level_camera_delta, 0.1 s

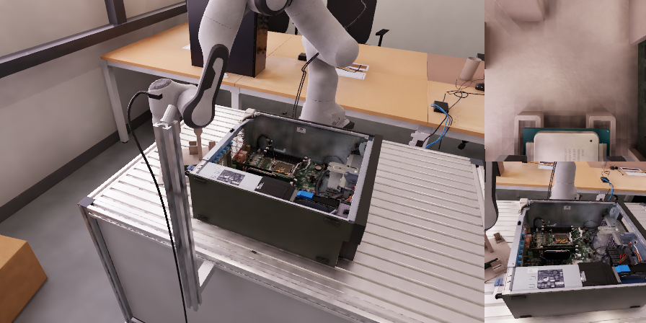R -252 669 941, 0 100 0, 12 0 -99, 45. Camera 702, 0 59 81, 100 0 0

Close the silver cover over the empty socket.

R499487500500500500502
